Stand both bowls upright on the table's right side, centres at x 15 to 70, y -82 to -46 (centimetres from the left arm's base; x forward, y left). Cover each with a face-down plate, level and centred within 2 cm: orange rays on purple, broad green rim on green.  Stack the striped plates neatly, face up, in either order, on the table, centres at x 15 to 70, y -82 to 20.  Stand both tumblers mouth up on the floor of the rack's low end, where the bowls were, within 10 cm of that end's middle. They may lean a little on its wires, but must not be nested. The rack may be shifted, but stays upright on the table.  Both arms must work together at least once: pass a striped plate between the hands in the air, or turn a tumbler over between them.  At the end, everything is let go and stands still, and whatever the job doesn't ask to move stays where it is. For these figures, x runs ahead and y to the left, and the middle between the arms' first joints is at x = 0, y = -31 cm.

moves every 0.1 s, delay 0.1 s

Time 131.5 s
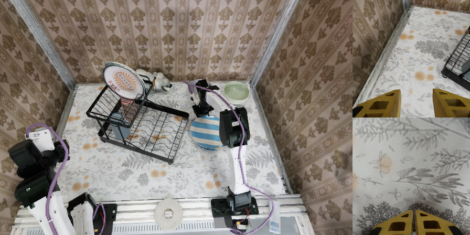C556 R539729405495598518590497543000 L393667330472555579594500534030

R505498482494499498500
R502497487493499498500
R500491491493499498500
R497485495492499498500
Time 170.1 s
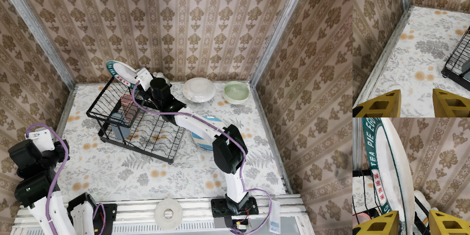C556 R467654405449512585580469552027 L393667330472555579594500534030

R498500499499499498500
R501493496500500499500
R500493496
R500493496
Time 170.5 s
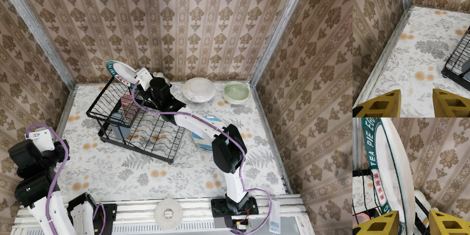C556 R467654405449512585579469552027 L393667330472555579594500534030

R500493496
R500493496
R499492496
R499493496
R499492496
R499492496
R499492496
R500492496
R499492496
R500492496
R500491496
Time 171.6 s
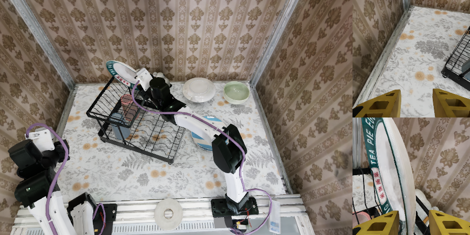C556 R467655405449513585579469553027 L393667330472555579594500534030

R499491496
R499491496501499500474
R499491496501499500474
R501491497501500500491
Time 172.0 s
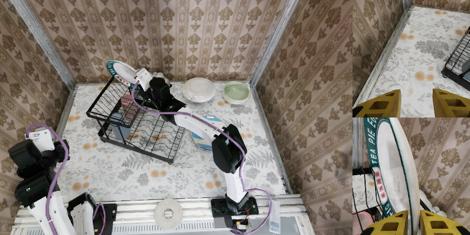C556 R466655404448513584579469553008 L393667330472555579594500534030

R503491499501500499494
R502491499501500499494
R502491499501500499494
R503480498505500502494
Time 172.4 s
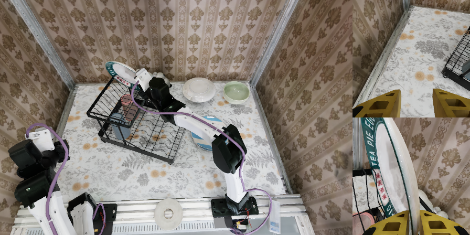C556 R466655404448513584579470553007 L393667330472555579594500534030

R503469498508500506494
R503459498511500509494
R503448498514500513494
R502444497515499516494
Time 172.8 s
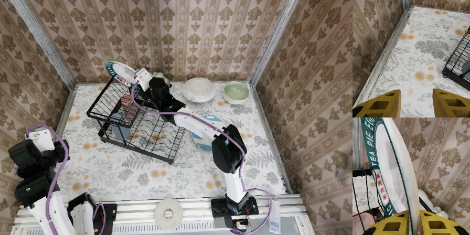C556 R466655404448513584579471553007 L393667330472555579594500534030

R501441496515497518494
R501436495517497521494
R501431495518496524495
R501427494519496527494
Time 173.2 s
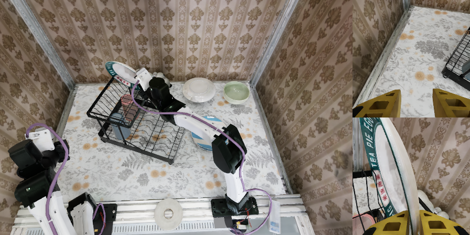C556 R466654404448512584580472553007 L393667330472555579594500534030

R502426493520495528495
R503426492520495528495
R505428491520495528495
R506430491519495528495
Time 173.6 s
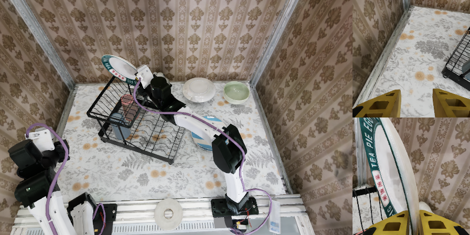C556 R465648404445502584581479554007 L393667330472555579594500534030

R508431490519495527495
R510432488519496525495
R513434486518496522495
R516436484517497519495
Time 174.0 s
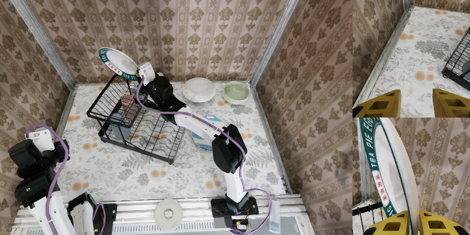C556 R465642404444492582583486555007 L393667330472555579594500534030

R519436482515498517495
R522439481513498514495
R524439479512498512495
R523435479513498512495
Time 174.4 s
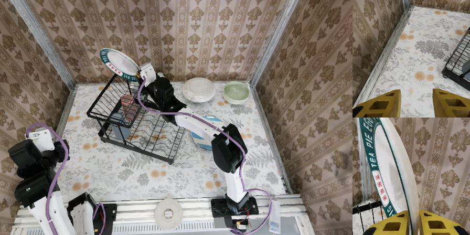C556 R465644404444493582582487555007 L393667330472555579594500534030

R521431479514498513495
R517428480515498515495
R515430480515498515495
R515432480515498514495
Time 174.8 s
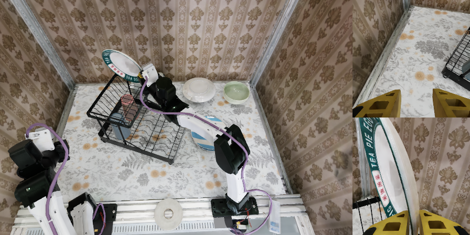C556 R467645404444495583582486555007 L393667330472555579594500534030

R515432480515498514495
R515432481515498514495
R515432480515498514495
R515432480515498514495
R515432481515498515495
R515432480515498515495
R515432480515498515495
R515432480515498515495
R500500500500500500495
hold
R500497499
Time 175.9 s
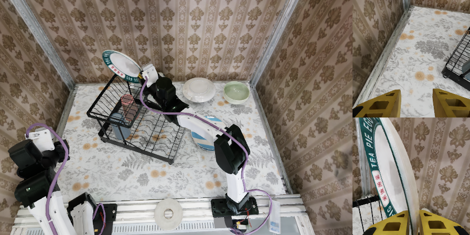C556 R467646404444498583582486556007 L393667330472555579594500534030

R501488499504500503495
R500483499506500505495
R500482498506499505495
R500482498506499505495
R500487499504500504495
R500495499502500501495
R499500500500500500495
hold
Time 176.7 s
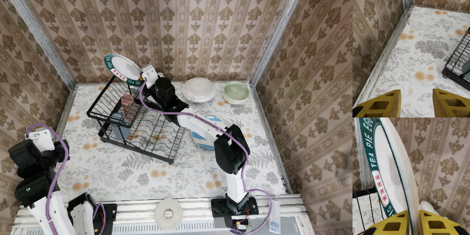C556 R468650404444503583582485555007 L393667330472555579594500534030

R498495499
R497488498504499504495
R496483498506498505495
R497482498506498506495
